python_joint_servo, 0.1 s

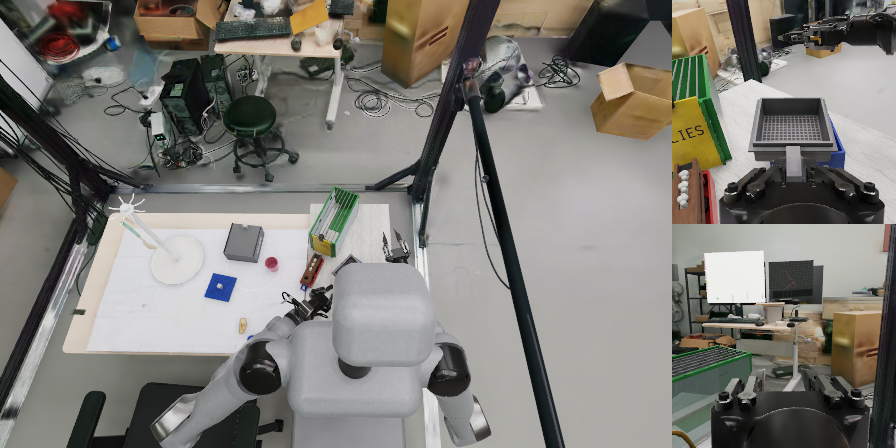R joints -84 71 21 118 13 -7 4, 496 -148 166, 97 24 -9, 24 -97 0, 40. L joints 97 -45 -10 -136 -14 22 1, 307 43 99, 66 -57 -49, -69 -71 -9, 16. Camera -105 30 1365, 47 1 -88, 1 -100 -1
right.servo_j([-1.464, 1.233, 0.361, 2.066, 0.231, -0.121, 0.062])
right.gripper.move(0.040)
left.servo_j([1.690, -0.791, -0.169, -2.375, -0.238, 0.387, 0.010])
left.gripper.move(0.016)

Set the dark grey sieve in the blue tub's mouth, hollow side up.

left.servo_j([1.661, -0.872, -0.082, -2.359, -0.175, 0.395, -0.044])
left.gripper.move(0.000)
